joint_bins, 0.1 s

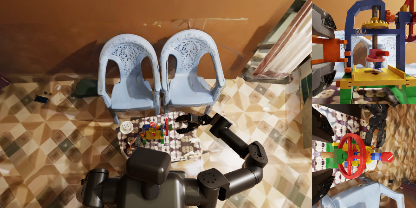R joints -51 -67 73 -100 -35 0 50, 404 -156 257, 1 77 -64, 100 4 7, 55. L joints 2 32 -69 -94 -45 51 47, 355 118 142, 99 -14 -1, -1 2 -100, 52. Camera 35 -27 1405, 43 2 -90, 2 -100 -1

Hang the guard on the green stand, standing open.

128 128 128 128 128 128 128 171 126 129 128 128 128 126 126 31
